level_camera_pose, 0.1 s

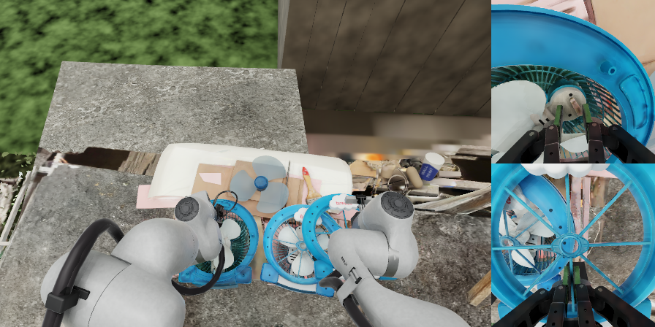R 320 967 253, 0 100 0, 100 0 -1, 4. L -107 1112 367, 15 97 18, 43 -23 87, 27. Camera 1209, 0 87 49, 100 0 0
R580742313500600500600500499004 L473778342515597518543477587027

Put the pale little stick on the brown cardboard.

R580742313500600500600500499000 L473781343515597518543477587027
